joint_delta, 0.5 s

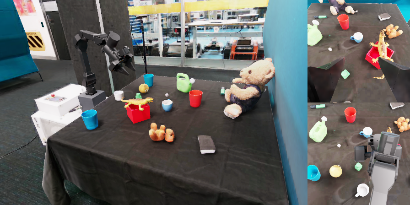R joints -15 89 80 -37 -12 -11, 425 -74 226, 71 3 -70, 2 -100 -2, 69. Camera 1005 -913 536, -42 79 -46, 90 44 -7

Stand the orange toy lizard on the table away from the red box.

R371686574555400399493
